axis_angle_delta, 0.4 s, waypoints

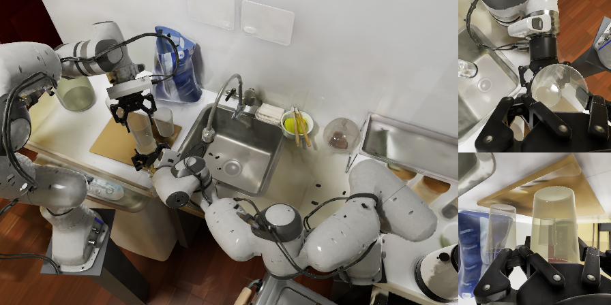R 291 280 94, 79 49 -38, -53 85 0, 74. L 281 271 235, -45 -22 -86, -42 91 0, 75. Camera -428 -56 1222, 53 2 -85, 4 -100 0

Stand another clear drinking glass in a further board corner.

right gripper: 3.3
left position: 0.3 1.1 0.1; rotation: -0.05 -0.15 -0.99 0.6; gripper: 3.5
